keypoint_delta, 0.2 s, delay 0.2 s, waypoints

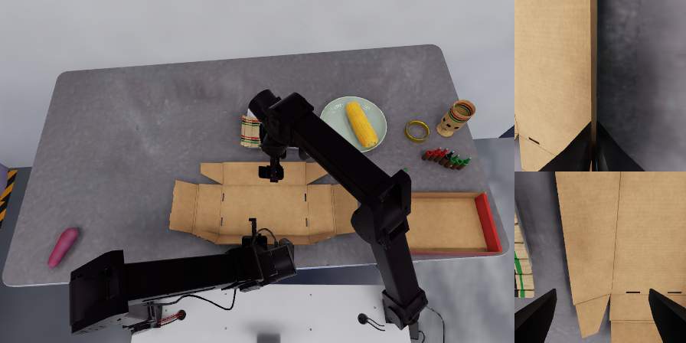R -21 752 363, -26 97 1, -2 1 -100, 72. L -51 828 166, -1 85 52, -2 52 -85, 3. Camera 878, -5 91 41, 100 5 0

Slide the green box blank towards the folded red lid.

R500499501500501504499501495 L512499498506510481506493511
